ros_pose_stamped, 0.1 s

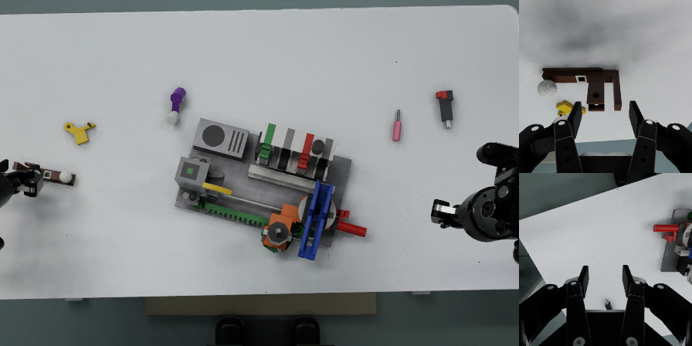R 312 -302 213, 2 1 -100, 27 96 1, 46. L 450 480 64, 49 -9 -86, 19 98 1, 59. Camera 186 27 1243, 21 0 -98, -1 -100 0
right_pose: {position: {x: 0.3117, y: -0.3024, z: 0.2132}, orientation: {x: 0.137, y: 0.991, z: 0.004, w: 0.010}}
right_gripper: {position: 0.0457}
left_pose: {position: {x: 0.4498, y: 0.4804, z: 0.0641}, orientation: {x: 0.095, y: 0.961, z: -0.022, w: 0.259}}
left_gripper: {position: 0.0586}

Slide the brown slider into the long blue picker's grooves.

right_pose: {position: {x: 0.3116, y: -0.3022, z: 0.2132}, orientation: {x: 0.137, y: 0.991, z: 0.004, w: 0.011}}
right_gripper: {position: 0.0455}
left_pose: {position: {x: 0.4528, y: 0.4793, z: 0.0574}, orientation: {x: 0.096, y: 0.961, z: -0.023, w: 0.259}}
left_gripper: {position: 0.0596}
